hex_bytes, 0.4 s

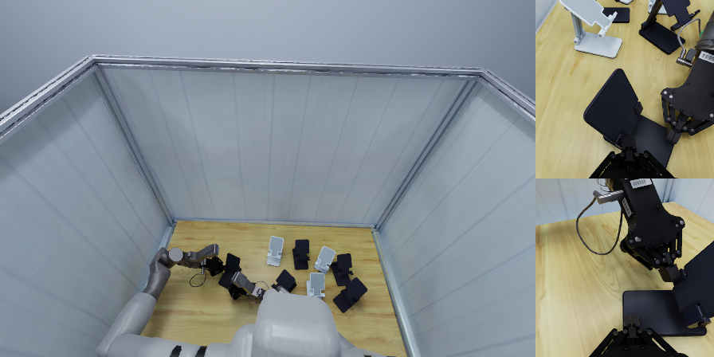R -144 1159 397, -79 49 37, 43 0 90, 0. L -165 1123 466, 77 64 8, 11 0 -99, 0. Camera 1178, 2 73 68, 100 -3 0

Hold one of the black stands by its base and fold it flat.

800800800800800800FFF7F87728397C580D838FFF
